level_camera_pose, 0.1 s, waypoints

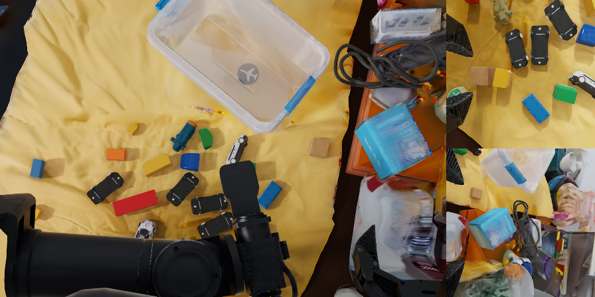R 251 767 43, 5 60 80, 100 -1 -5, 95. L 45 929 -9, 1 100 0, 98 -1 21, 51. Camera 993, 0 98 18, 100 0 0
R563692261505560580600499495095 L511732248501600500598499521051

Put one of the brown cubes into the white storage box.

L512736249501600500598499520051
